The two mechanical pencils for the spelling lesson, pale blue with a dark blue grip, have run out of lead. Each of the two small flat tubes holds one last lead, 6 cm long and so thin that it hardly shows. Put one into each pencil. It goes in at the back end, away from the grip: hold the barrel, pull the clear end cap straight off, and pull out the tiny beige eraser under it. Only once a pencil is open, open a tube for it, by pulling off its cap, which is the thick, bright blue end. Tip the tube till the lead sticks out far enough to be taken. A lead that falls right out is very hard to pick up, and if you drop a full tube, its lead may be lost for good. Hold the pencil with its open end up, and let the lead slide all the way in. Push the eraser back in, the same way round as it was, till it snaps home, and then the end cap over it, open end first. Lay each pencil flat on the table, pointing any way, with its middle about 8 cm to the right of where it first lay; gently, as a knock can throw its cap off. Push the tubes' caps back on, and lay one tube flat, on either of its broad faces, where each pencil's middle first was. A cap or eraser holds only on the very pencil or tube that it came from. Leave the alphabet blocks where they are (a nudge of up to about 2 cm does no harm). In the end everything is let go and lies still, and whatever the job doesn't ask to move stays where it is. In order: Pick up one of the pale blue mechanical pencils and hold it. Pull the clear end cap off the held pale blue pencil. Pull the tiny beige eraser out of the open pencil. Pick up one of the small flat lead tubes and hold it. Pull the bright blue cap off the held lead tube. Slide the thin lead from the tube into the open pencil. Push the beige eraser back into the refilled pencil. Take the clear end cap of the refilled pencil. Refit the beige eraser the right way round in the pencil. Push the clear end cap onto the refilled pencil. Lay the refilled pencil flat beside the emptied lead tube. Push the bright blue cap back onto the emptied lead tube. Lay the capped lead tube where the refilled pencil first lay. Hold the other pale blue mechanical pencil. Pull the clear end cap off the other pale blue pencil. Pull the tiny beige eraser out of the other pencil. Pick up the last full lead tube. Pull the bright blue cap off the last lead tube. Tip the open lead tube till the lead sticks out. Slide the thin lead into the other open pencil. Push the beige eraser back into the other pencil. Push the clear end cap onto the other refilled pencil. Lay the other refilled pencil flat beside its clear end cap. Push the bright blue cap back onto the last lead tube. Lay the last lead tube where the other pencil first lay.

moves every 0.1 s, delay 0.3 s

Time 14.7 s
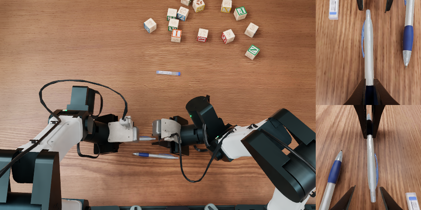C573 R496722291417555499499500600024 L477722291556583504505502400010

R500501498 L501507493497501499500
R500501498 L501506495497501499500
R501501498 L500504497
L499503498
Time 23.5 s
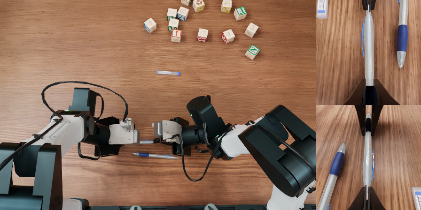C573 R498724290417556496496501600004 L478724289557582501504498400010

R515497497
R524497497
R528497497500497502500
R521497497501496503500
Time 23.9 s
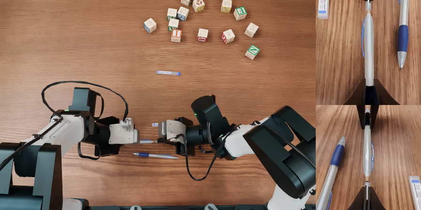C573 R501724290418557497497501600004 L478724289557582501504498400010

R516496497502496503500
R514496496502496503500
R515496496501497503500
R512496497501498503500
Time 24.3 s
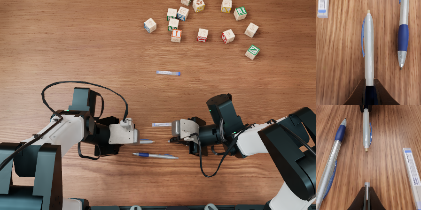C573 R510725291418558497499503600004 L478724289557582501504498400010

R510497497501498503500
R508498498501498503500
R507499498500498502500
R506500498
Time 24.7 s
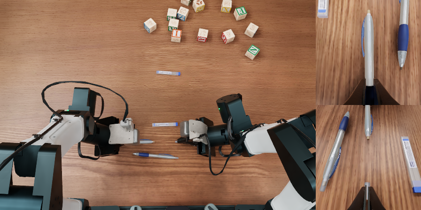C573 R515724290418557498498502600004 L478724289556583501504498400010

R505500498
R503500499
R501501499
R500501498
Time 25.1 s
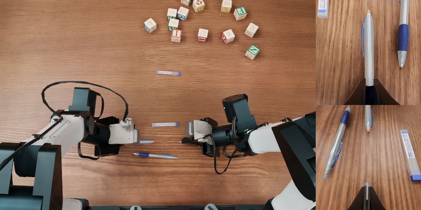C573 R518725290418557498499502600004 L478724289556583501504498400010

R499501497
R499501497
R499501497498500502500
R499501497
